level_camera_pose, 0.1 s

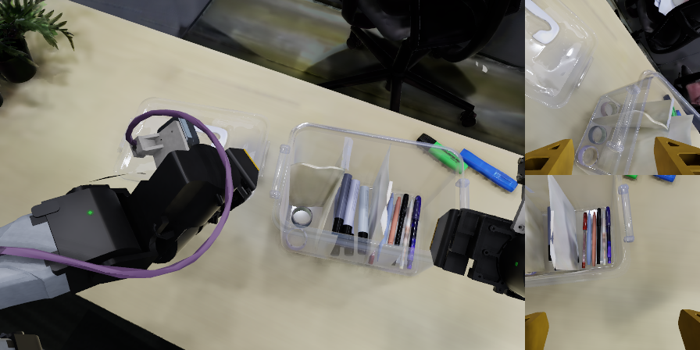R 251 442 146, 13 87 47, 95 2 -30, 80. L -48 511 277, 32 61 72, 75 -63 19, 47. Camera 727, 0 88 47, 100 0 0
R563611287513587547595502470080 L488628319532561572575437519047

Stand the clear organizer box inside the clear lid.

R568617294511585551596504474074 L490630316526571566589456513048
